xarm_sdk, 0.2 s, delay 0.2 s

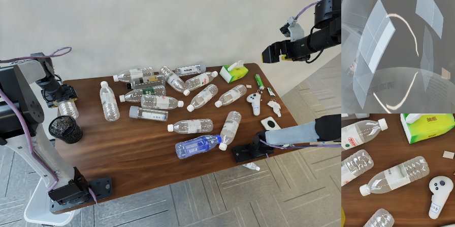R 276 -408 322, 48 1 -88, 0 -100 -1, 94. L 406 437 26, 13 4 -99, 32 -95 0, 61. Camera -69 145 687, 43 -23 -87, -24 -96 13
right.set_servo_cartesian([276.2, -407.9, 322.3, -179.3, -28.8, -0.5])
right.set_gripper_position(850)
left.set_servo_cartesian([405.6, 436.8, 26.1, -179.9, -7.7, 18.4])
left.set_gripper_position(545)

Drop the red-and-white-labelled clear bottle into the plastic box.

right.set_servo_cartesian([276.1, -407.8, 322.4, -179.3, -28.8, -0.5])
left.set_gripper_position(411)
